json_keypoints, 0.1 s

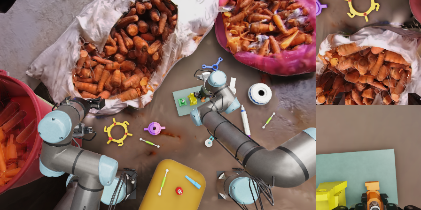R 486 -170 36, 0 1 -100, 15 -99 -1, 21. L 369 361 424, 50 0 -87, -1 100 0, 88. Camera 139 92 1265, 24 0 -97, 0 -100 0
{"right": {"points": [485.9, -170.9, 155.5, 483.3, -149.8, 35.6, 489.5, -190.4, 35.4]}, "left": {"points": [309.8, 360.7, 528.5, 368.7, 414.8, 424.1, 369.9, 307.2, 424.4]}}

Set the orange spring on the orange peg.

{"right": {"points": [485.9, -170.9, 155.5, 484.6, -158.5, 35.6, 488.1, -181.7, 35.4]}}
